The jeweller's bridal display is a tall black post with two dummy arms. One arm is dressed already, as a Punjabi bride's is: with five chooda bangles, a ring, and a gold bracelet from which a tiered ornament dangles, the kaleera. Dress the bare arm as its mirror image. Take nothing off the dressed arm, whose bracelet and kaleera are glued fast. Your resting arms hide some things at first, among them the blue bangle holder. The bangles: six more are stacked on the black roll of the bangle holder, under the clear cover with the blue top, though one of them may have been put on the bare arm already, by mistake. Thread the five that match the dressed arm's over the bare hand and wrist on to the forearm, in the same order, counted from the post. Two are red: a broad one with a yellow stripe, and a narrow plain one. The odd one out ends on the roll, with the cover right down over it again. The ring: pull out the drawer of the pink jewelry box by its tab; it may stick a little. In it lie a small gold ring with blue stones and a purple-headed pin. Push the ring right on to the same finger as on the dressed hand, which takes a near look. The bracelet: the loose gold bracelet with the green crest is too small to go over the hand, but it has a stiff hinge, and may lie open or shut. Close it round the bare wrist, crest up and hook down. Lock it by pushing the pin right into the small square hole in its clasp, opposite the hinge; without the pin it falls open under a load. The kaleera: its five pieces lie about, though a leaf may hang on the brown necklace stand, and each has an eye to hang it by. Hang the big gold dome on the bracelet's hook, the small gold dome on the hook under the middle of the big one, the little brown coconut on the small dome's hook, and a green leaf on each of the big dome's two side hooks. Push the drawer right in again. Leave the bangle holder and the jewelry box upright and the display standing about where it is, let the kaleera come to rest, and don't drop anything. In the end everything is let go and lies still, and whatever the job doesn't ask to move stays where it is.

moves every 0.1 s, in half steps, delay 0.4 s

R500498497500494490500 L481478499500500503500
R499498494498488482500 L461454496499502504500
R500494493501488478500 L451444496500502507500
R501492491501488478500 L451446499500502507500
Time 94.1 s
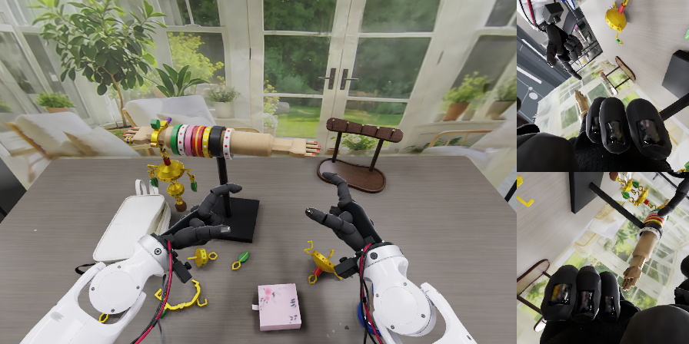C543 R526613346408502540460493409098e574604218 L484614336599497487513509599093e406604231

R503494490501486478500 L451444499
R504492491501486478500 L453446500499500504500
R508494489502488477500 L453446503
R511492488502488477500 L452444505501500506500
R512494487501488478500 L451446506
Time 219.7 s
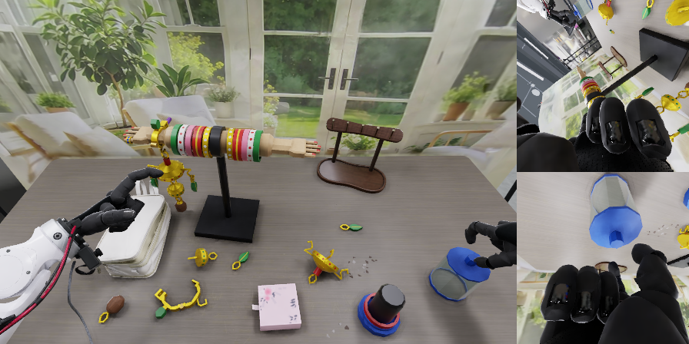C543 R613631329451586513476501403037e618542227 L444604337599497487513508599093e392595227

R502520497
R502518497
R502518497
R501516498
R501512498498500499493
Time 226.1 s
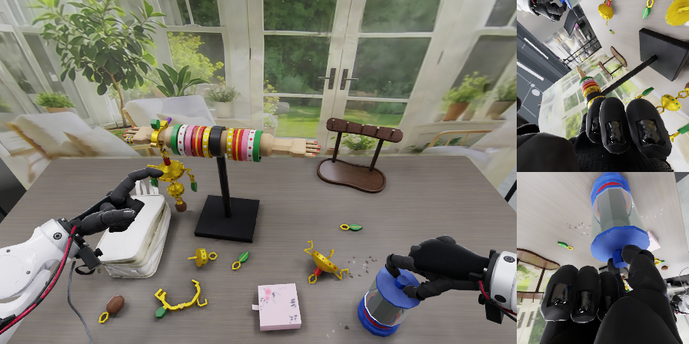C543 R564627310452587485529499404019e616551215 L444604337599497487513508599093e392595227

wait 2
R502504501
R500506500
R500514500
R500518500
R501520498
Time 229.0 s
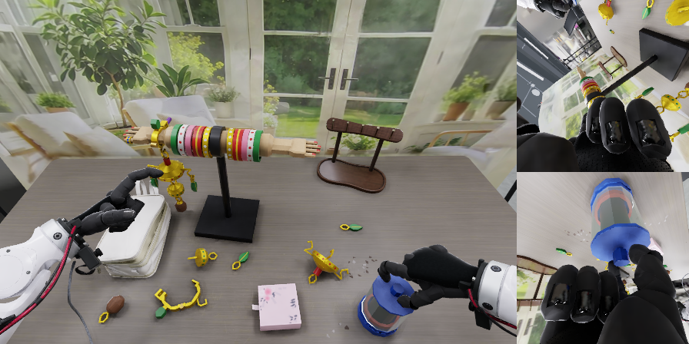C543 R564633310454587484529497404032e617547222 L444604337599497487513508599093e392595227

R500488503
R500498500
hold
hold
R471504496499504504500 L520522490500498507500
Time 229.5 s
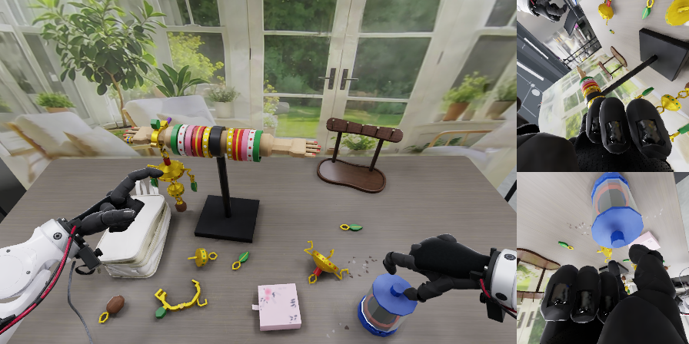C543 R564625310453587485529499404032e615552214 L444604337599497487513508599093e392595227

R441508492499510509500 L538542481501496516500
R425508488499508512500 L547548472500498517500
R424510489499508512500 L547546472503498517460
R423514494499508509500 L547546472503496517460
R427514492499506509500 L548546471501496516460
R430518494498506506493 L550544472501496516471
R428518504499508509493 L551546470503496517482
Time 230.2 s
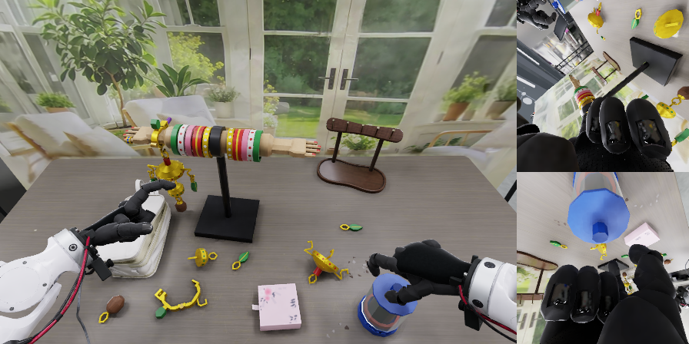C543 R552627310446583489520501402032e615553216 L451612334599510490509508599070e394596223

R422510513502510514487 L551542470502498514500
R427514516503510512487 L551542470502498514500
R427524512500510510488 L551544470501496516500
R432526512499510512491 L551542470501498516500
R435530515499508512494 L551542470501498516500
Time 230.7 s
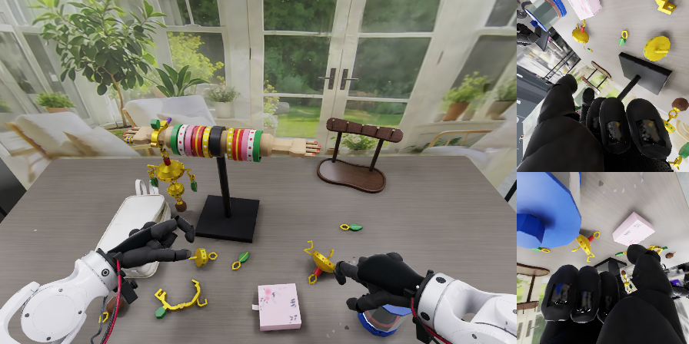C543 R535632309440580492513500401022e612563219 L462624327596526494504507600020e399598216

R438538517500508510500 L552544473503496517500
R441540517499508509500 L551542470502496514500
R447546516499510509500 L550544472502498514500
R453550518500510507500 L549546474501498516500
R459550515500508507500 L545544476501496516500
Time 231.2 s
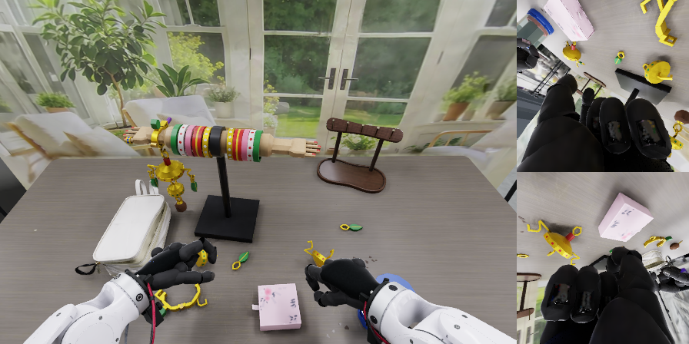C543 R519640312434575497505501400000e602582218 L474636321591541499500504600020e404600212

R473532510499504504500 L530528482501498508500
R489512505 L523526485500498507500
R496500502 L517528490500498510500
L521526488500498507500
L516522492501498506500
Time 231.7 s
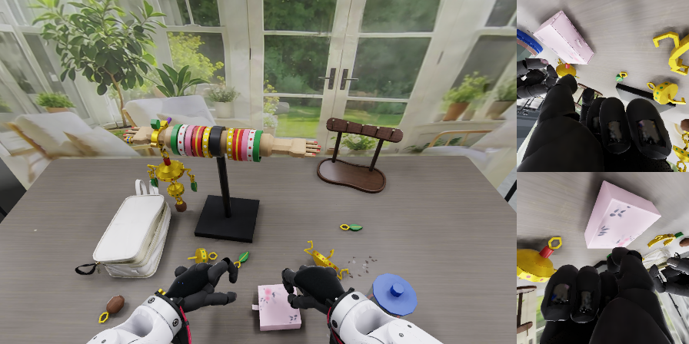C543 R509651315429571501498500400000e592594219 L484645316585552502497502600020e409602209

L512516494501498506500
L511514495
L511512495500500503500
L511514495501500506500
L510512497
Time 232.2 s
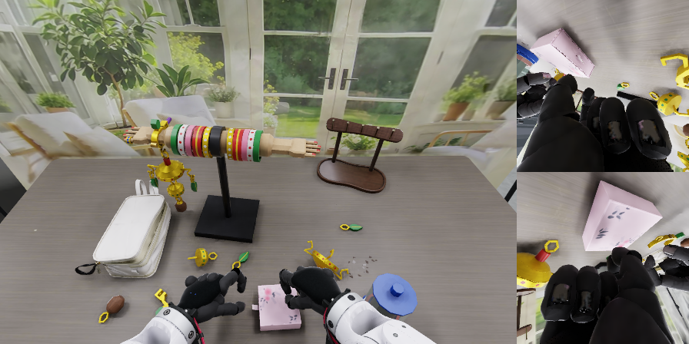C543 R509651315429571501498500400000e590595219 L487651314581559504494501600020e412603209

L508508496500498503500
L504504498
hold
hold
hold
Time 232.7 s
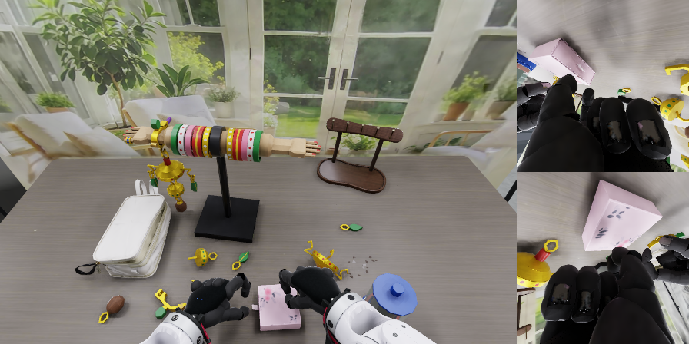C543 R509651316429571501499500400000e590595219 L489654313579562505494500600020e413604209

R502510501 L504508501
R502518501 L508514503500502500500
R502520501 L508516503
R502516501 L506512505
R502512501 L506510502
R500514500 L503506502
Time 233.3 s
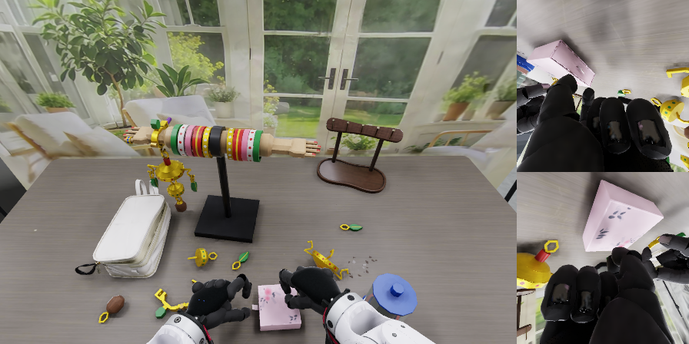C543 R509652316429571501498500400000e590595220 L490656312579562505494501600020e414604209

R500514500
R500512500
R500506500
hold
hold
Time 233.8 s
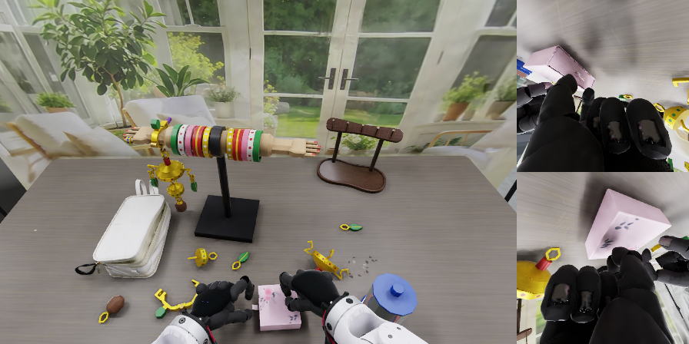C543 R509655316429571501498500400000e589596220 L491658313579562504494501600020e415605210

hold
R500504500 L509510501
R500508500 L520522502
R500506500 L519522501
R501506498 L513514499
R502506497 L504506501500502500495
R501506496 L503504500500502500495
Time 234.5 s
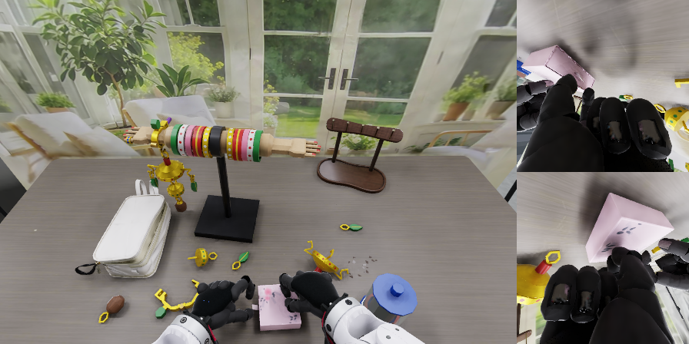C543 R509657316429571501499500400000e588596220 L492659313579562505494500600020e416605211

R501506496 L501504496500500500494
R501506496 L499506494499500502495
R501506496 L499508494497500500495
R501506496 L500508493497500500495
R501504496 L500508493
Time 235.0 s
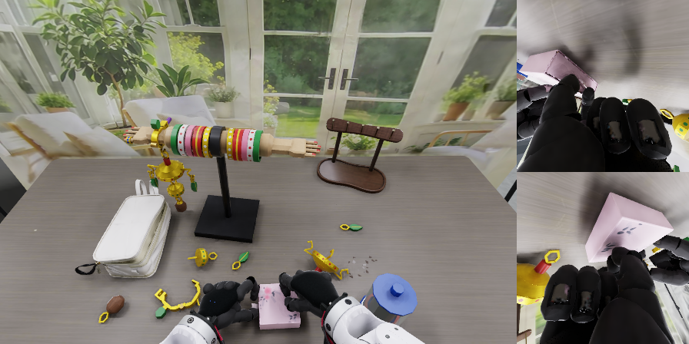C543 R509657316429571502499501400000e588596220 L494661314579561505495499600014e418606212

R502504497 L499510492
R502504497 L497510493
R501504496 L497510493
R501504496 L483510493
R501504496 L473510493
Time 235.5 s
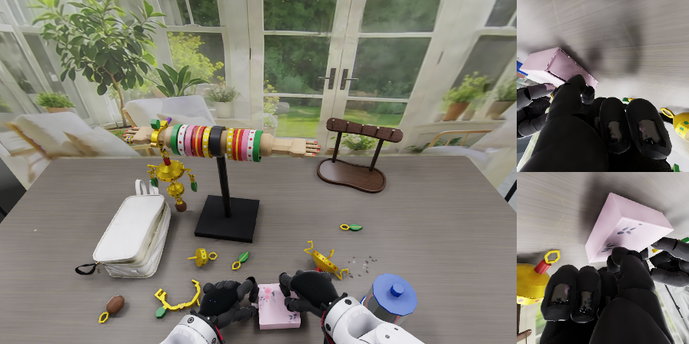C543 R509657316429571502498501400000e588596220 L494660314579561505494499600005e418606212

R502504497 L466510493
R502504497 L470512498
R502506497 L470514498
R503504500 L468512499
R503504500 L466512500
R503504500 L474506501
R503504500 L480496503
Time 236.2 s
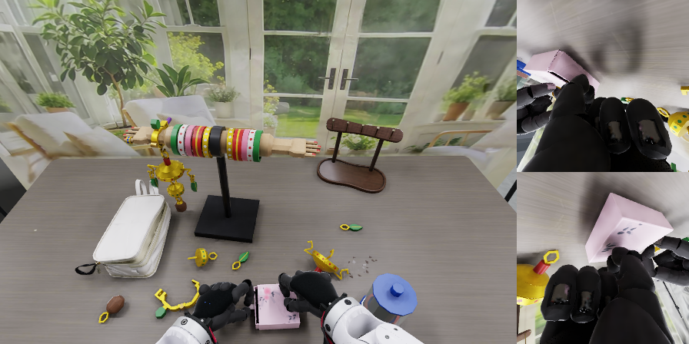C543 R509657316429570501499501400000e588596220 L492660313580560504496499600000e416605211

R503504500 L482496504
R503504500 L489494505
R503504500 L495494504
R503504500 L498494503
R503504500 L496494505
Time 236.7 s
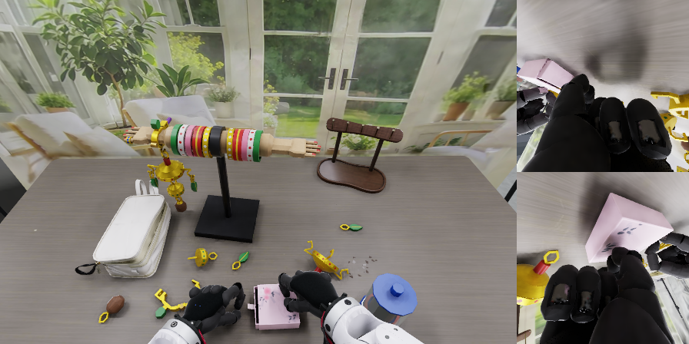C543 R509657316429570501499501400000e588596220 L486662312579562504495501600000e413604210

R503504500 L496494505
R503504500 L496494505
R503504500 L498496503
R503504500
R503504500
R503504500
R503504500
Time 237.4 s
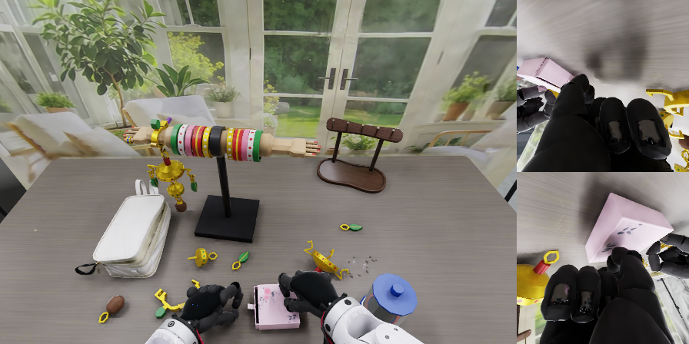C543 R509657316429570501499501400000e588596220 L485662313579561504494500600000e413604210

R503504500
R503504500
R503504500 L494500501
R503504500 L487500501
R503504500 L474500498
R503504500 L465502497
R503504500 L460502498
R503504500 L460502498
R503504500 L474500498500500500519
R503504500 L491502499499500502519
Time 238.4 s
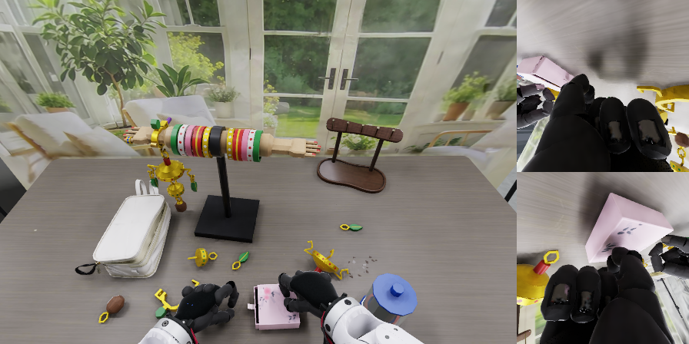C543 R509657316429570501499501400000e588596220 L481661313579561504495500600000e411603210

R503504500 L501500498500500500513
R503504500
R503504500
R503504500
R503504500
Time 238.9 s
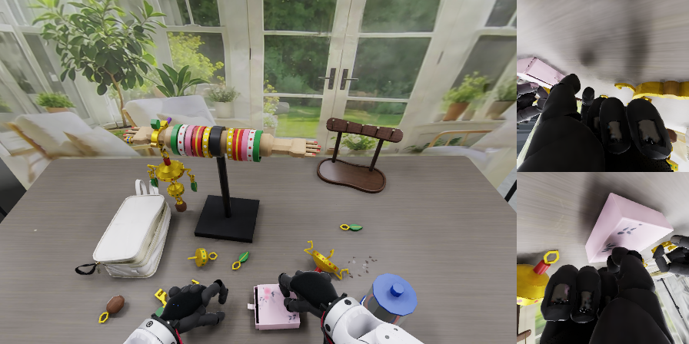C543 R509657316429570501499501400000e588596220 L475661313579561504494500600016e407601209

R503504500 L488490499
R503504500 L477478498
R503480500 L480456500
R503454500 L492442501
R500432503 L499434502
R497420508 L499434502
R498448506 L499460502
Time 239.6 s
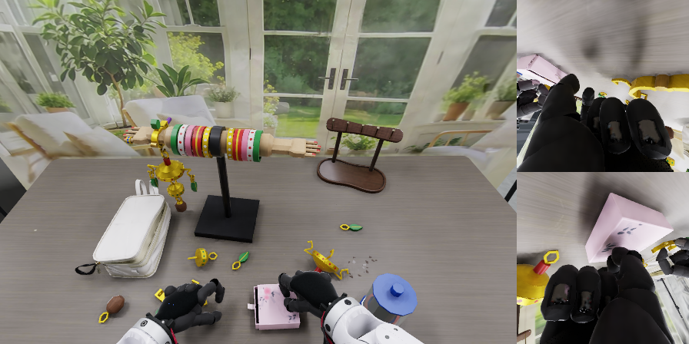C543 R509657316430571501498499400000e589596220 L473657312579561504494501600017e405600208

R498472506 L499484502
R499488504
R498488506
R500488507
R500488507
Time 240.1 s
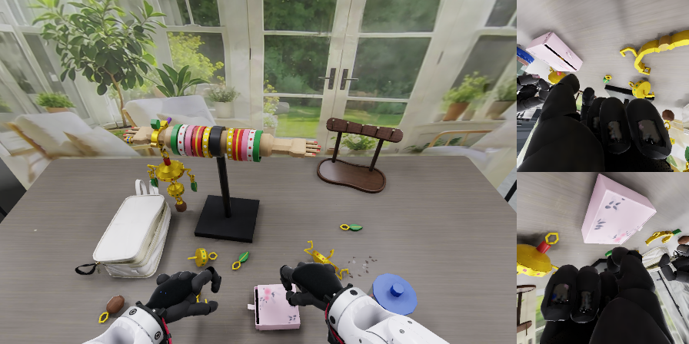C543 R509646315430571500499499400000e592593220 L473646312579561504495500600017e402597205

R498490506
R498494503
R499496502
hold
hold
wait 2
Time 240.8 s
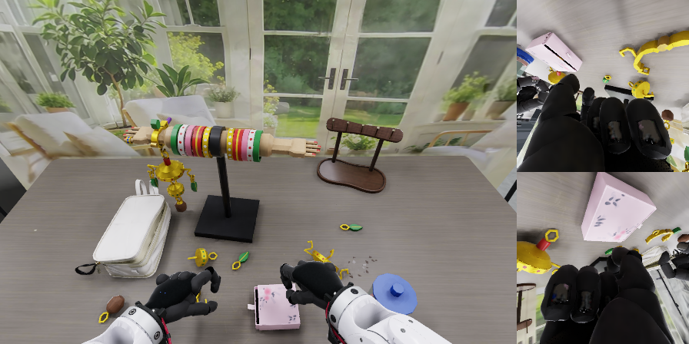C543 R509645316429571501498500400000e592593220 L473646312579561504494500600017e403598206

R500522500 L522516501
R500542500 L545534503500502497500
R501558498 L562542503
R498554499 L558538505
R498536499 L539524504501502496500
R498520499 L532520503
R498512499 L531520505
R498514499 L533518502
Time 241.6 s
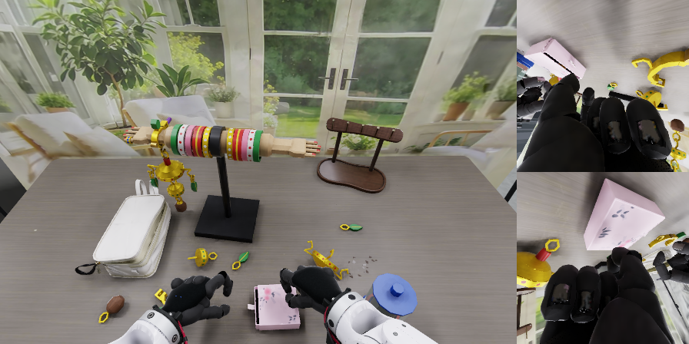C543 R509652316429571501499501400000e590595220 L480653313579561504495500600017e407601208

R498512499 L528514503
R498508499 L519510501
R500506497 L516508502
R500506497 L513510502
R500506497 L513510502
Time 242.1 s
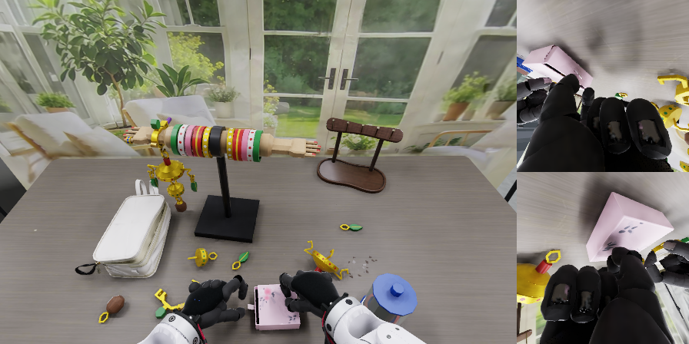C543 R509657316429571501498500400000e589596220 L488658313580560503496500600017e413604211

R500506497 L513510502
R501506496 L513506502
R501506496 L512502501501502498495
R501506496 L512498501501502498495
R501504496 L509498501501500498492
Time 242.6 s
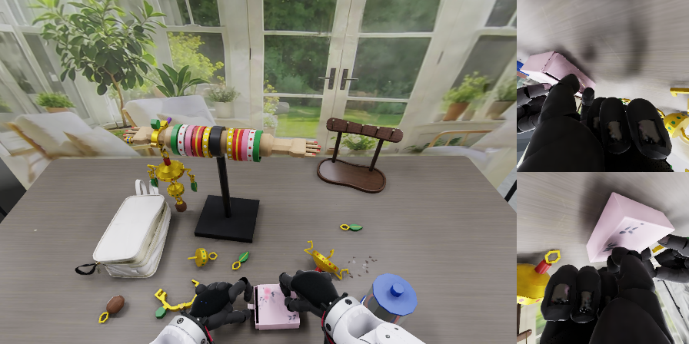C543 R509657316429571502498501400000e588596221 L490661314580560503496500600017e415605212

R501504496 L507498500501500498493
R501504496 L504502498500500500495
R501504496 L504502498
R501504496 L504502498
R501504496 L504502498
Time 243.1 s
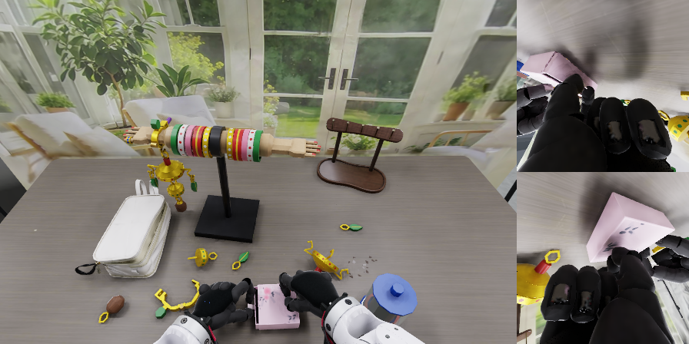C543 R509657316429571502498501400000e588596221 L492661314581559503496500600008e416606213

R501504496 L504502498498500499505
R501504496 L502502497
R501504496
R501504496
R501504496
R500504497
R500504497
R500504497
R500504497
R500504497
R500504497
R500504497
R500504497
R500504497 L496502499
R500504497 L488502499
R500504497 L478502499
R501504498 L473502500
R503504500 L472502502
R503504500 L479502505
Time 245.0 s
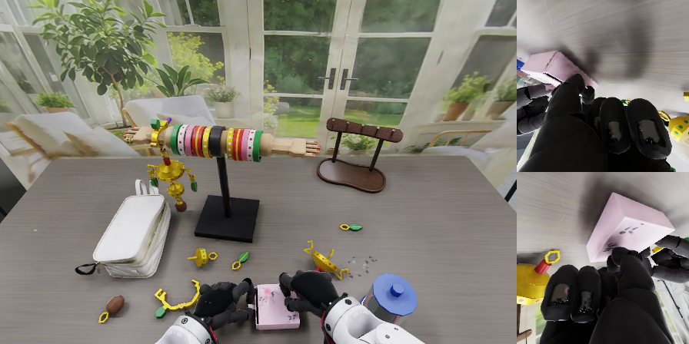C543 R509657316429571502499501400000e588596221 L492661314581558503496500600006e416606213

R504504501 L478502506
R504504501 L475502507
R504504501 L471502506
R504504501 L471502506
R504504501 L475502507
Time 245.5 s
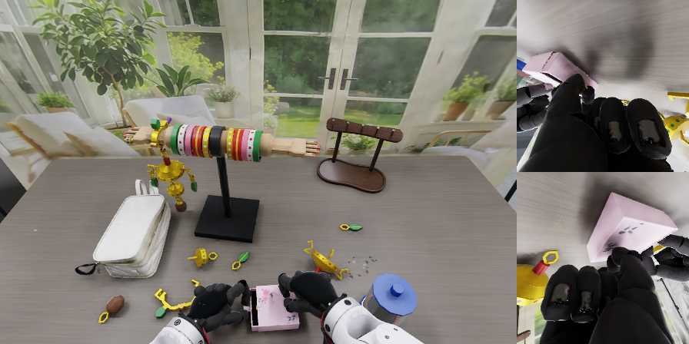C543 R508657316429570501499501400000e588596221 L489661313582558502497501600006e414605212

R504504501 L481502509
R506504502 L484502508
R506504502 L484502508
R506504502 L484502508
R504504501 L484502508
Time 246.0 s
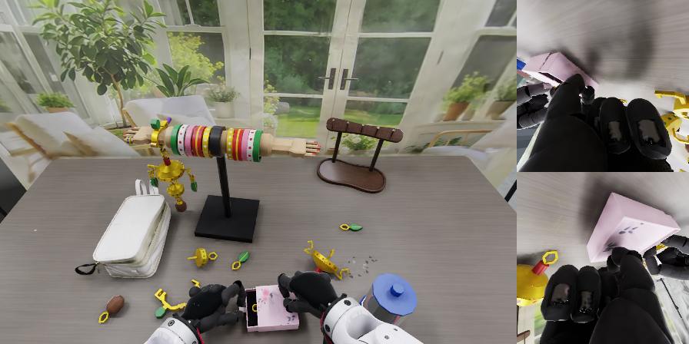C543 R508657316429570501499501400000e588596221 L487661312582557502497501600006e412604211

R506504502 L486502509
R506504502 L486502509
R506504502 L486502509
R506504502 L486502509
R504504501 L486502509
R506504502 L486502509
R506504502 L486502509
R506504502 L486502509
R506504502 L485502507
R504504501 L485504504
R506504502 L478504504
R506504502 L473504503
R506504502 L472504504
R508504503 L473504507
R508504503 L470504508
R508504503 L470504508
R508504503 L474504508
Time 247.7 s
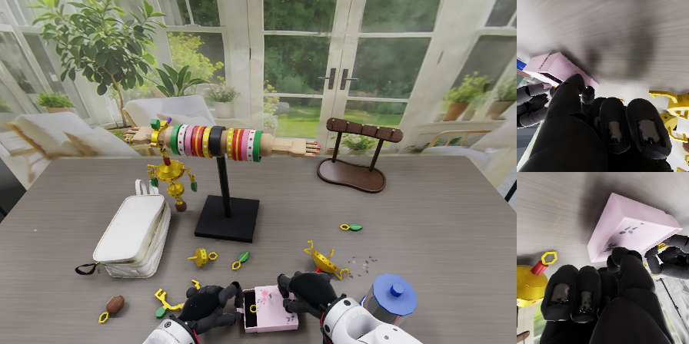C543 R508657316429570501499500400000e588596221 L485661312582557502497501600006e411603211

R508504503 L481504509
R508504503 L483504510
R509504504 L483504510
R509504504 L483504510
R508504503 L483504510
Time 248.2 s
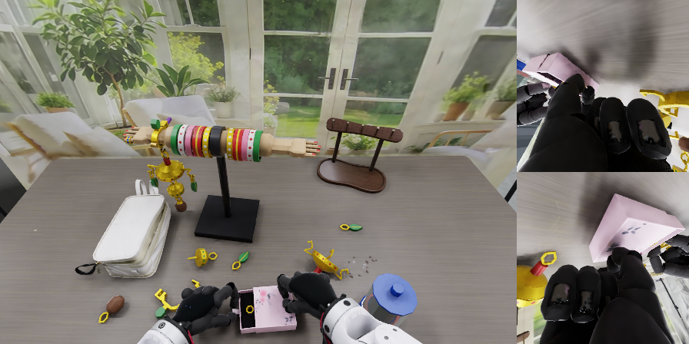C543 R508657316429570501499500400000e588596221 L483661311582557501498501600006e410603210

R508504503 L483504510
R509504504 L483504510
R509504504 L483504510
R508504503 L483504510
R508504503 L483504510
R509504504 L483504510
R509504504 L483504510
R508506503 L487504508
R508508503 L493502507
R509506504 L496502505
R509506504 L500500503
R508506503 L496500505
R508506503 L492502504
R509506504 L488502503
R509506504 L482502504
R509506504 L478502504
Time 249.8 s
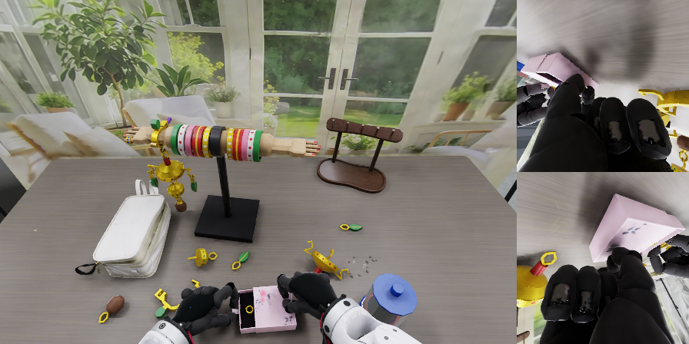C543 R508657316429570501499500400000e588596221 L483661311581558503497500600006e410603210

R509506504 L474502506
R509508504 L473502507
R511508505 L470502508
R511506505 L474502508
R511506505 L480502510
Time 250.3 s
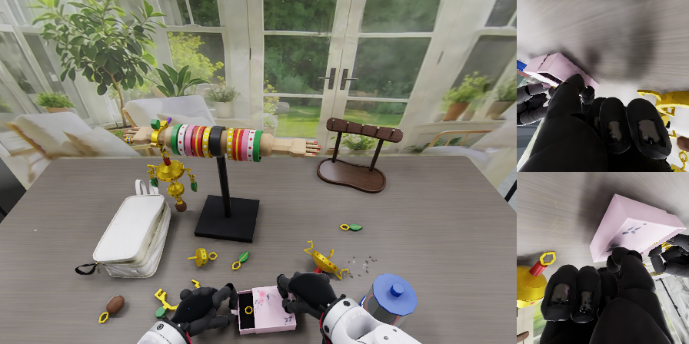C543 R507657315428570501500500400000e588596221 L482661311582557502498501600006e409602210

R512506504 L485502511
R511506505 L485502511
R511506505 L485502511
R511506505 L485502511
R511506505 L485502511
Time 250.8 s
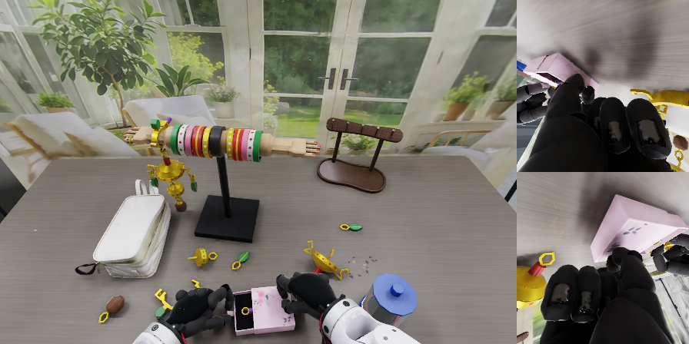C543 R507657315428570501500500400000e588596221 L480661310582557501498501600006e408602209

R511506505 L485502511
R511506505 L485502511
R511506505 L485502511
R511506505 L485500511
R511506505 L485500511
R511506505 L485502511
R511510505 L485502511502498504490
R511514505 L485502511
R512514504 L485502511
R512514504 L486502509
R513512502 L481502509
R515512503 L476502510
R515514503 L473502510
R515514503 L469504509
R515514503 L473504510
R515512503 L476504512
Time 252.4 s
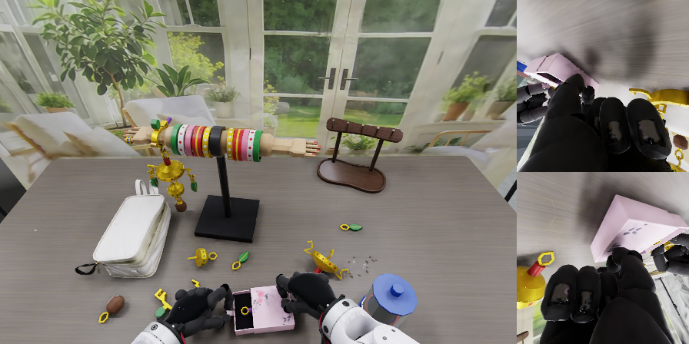C543 R507657316428569501500501400000e588597221 L479661310582557501498501600006e407602210

R515512503 L482502512
R515512503 L482502512
R515512503 L482502512
R515512503 L482502512
R515512503 L482502512
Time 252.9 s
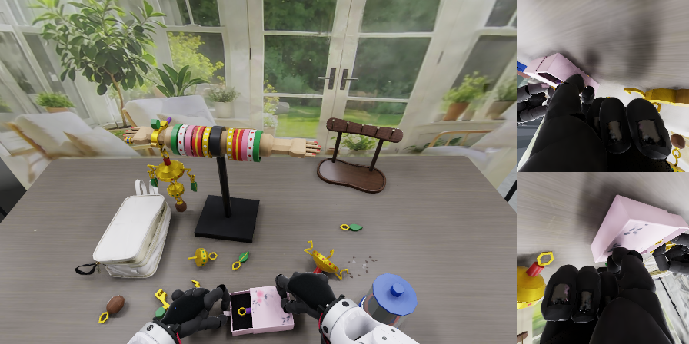C543 R507657316428569501500501400000e588597221 L478661310582558501498501600006e407601209

R515512503 L482502512
R515512503 L482502512
R515512503 L482502512
R515512503 L482502512
R515512503 L482502512
R515512503 L482502512
R521514505 L492502511
R528514506 L502502511
R533514506 L509502511
R533514506 L511502508
R531514505 L514502505
R528514506 L515502503
R526514504 L516502502
R526514504 L519500501
R523514502 L516502499
R519514501 L511502498
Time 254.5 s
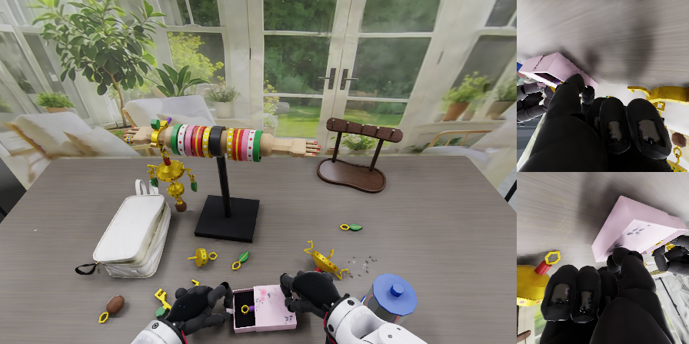C543 R510657316428569501500501400000e589596221 L480661312581559503496500600006e408602210

R516514499 L508500499
R516514499 L507500497
R514514501 L507500497
R514514501 L507500497
R514514501 L507500497
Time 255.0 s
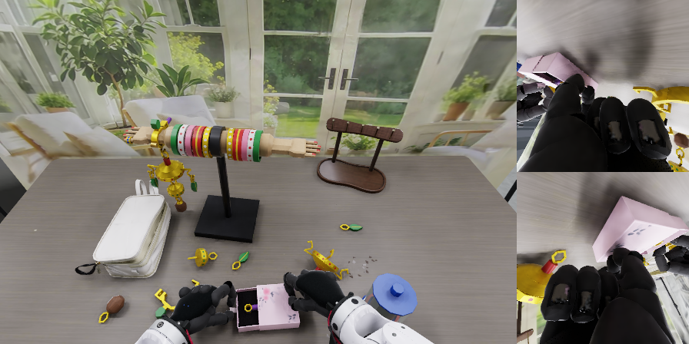C543 R511657317428569501500501400000e590595221 L481661312581559503496500600006e409603210

R514514501 L507500497
R514514501 L507500497
R514514501 L507500497
R514514501 L507500497
R514514501 L507500497
R514514501 L507500497
R514514501 L507500497
R516516499 L502502501
R518518498 L496502502
R520520497 L489504505
R521522498 L485504507
R521520498 L480504508
R521520498495504496500 L474504506
R521520498496504495500 L468506507
R521520498496502495500 L465506507
R521520498498502496500 L463506510502496504498
R522520501496504495500 L460506511502494504498
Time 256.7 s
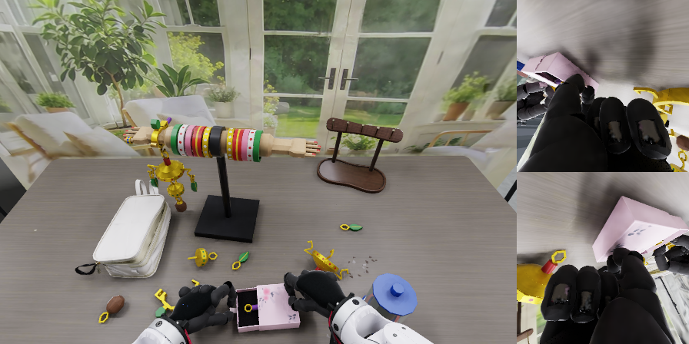C543 R511657317427569501500502400000e590595221 L481661312582557501498500600006e408602211

R522520501497504493500 L466506513499494504498
R522520501497504493500 L472506512499494504498
R522518501497504493500 L473506513501496506498
R522518501497504493500 L475506514501496506498
R522518501497504493500 L475506514501496506498
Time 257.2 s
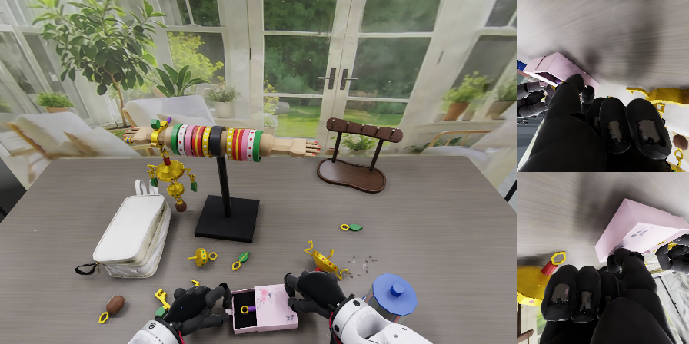C543 R511657316427568501500502400000e590595221 L478661311583556501499501600006e407602210

R522518501496504495500 L475506514501494506498
R522518501496502495500 L475506514501494506498
R520518500496502495500 L475506514501494506498
R522518501497504493500 L475506514501496506498
R522518501497504493500 L475506514502496504498
R522518501497504493500 L475504514502496504498
R520518500497502493500 L475506514501494506498
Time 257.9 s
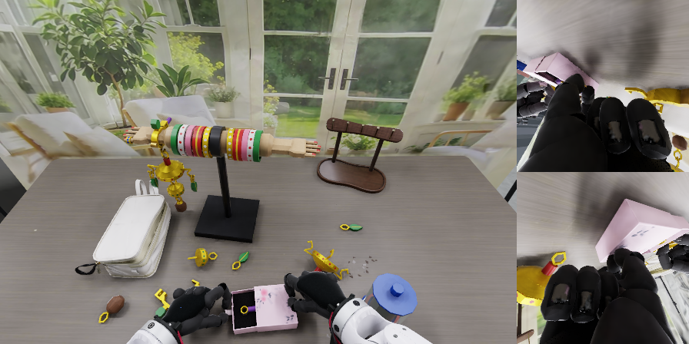C543 R512657316427568501500501400000e590595221 L478661311582557501499501600006e407601210

R520518500497502493500 L476506512501494506498
R522518501496502495500 L476506512501494506498
R522518501496504495500 L477508515501494506498
R522518501497504493500 L477510518501494506498
R520518500497504493500 L477510518501494506498
R520518500497502493500 L477510515501496506498
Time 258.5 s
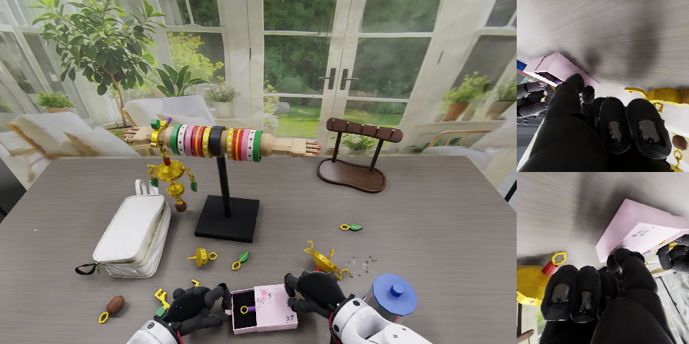C543 R512657316427568501500501400000e590595221 L478661311582557501499501600006e407601210

R520518500498502496500 L477508515501496506498
R520518500498502496500 L478508514501494506498
R519518501496502495500 L476508512501494506498
R519518501497504493500 L476508512501494506498
R519518501497504493500 L476508512501494506498
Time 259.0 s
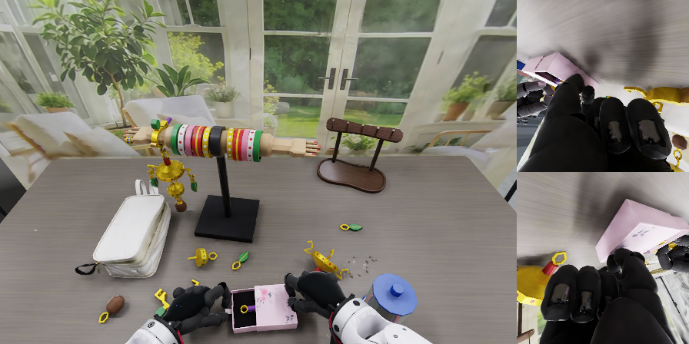C543 R512657316427568501500502400000e590595221 L478661312582557501499500600006e407602211

R520518500497504493500 L478508514501494506498
R520518500496502495500 L478508514501494506498
R520518500496502495500 L476508512499494504498
R520518500496502495500 L476508512499494504498
R520518500496502495500 L478508514501496506498
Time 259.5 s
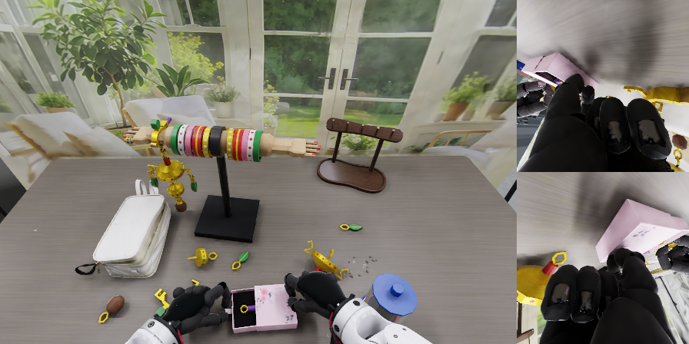C543 R512657316427568502500502400000e590595221 L478661312582557501499500600006e407602211

R520518500496502495500 L478508514501496506498
R517516500497504493500 L486506509501496506498
R517512500497504493500 L494504508501494506498
R514508501496502495500 L502502504499494504498
R513506499 L509500501
R513506499 L507500500499500502514
R512506501 L506502499500500500514
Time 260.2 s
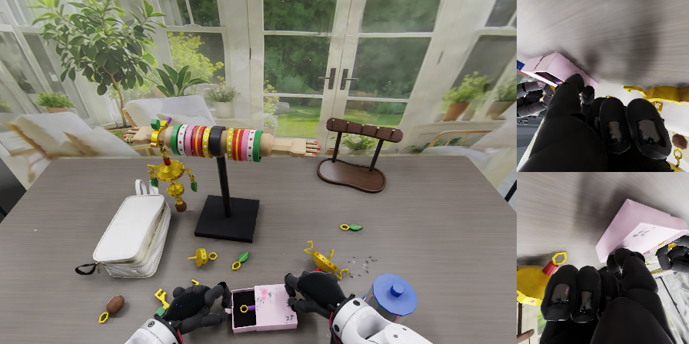C543 R512657316427569502499501400000e590595221 L478661312582558502498500600006e407602211

R510506503 L506502499500500500509
R509506501 L505496504
R509506501 L505494504
R509506501 L505494504
R509506501 L503494502
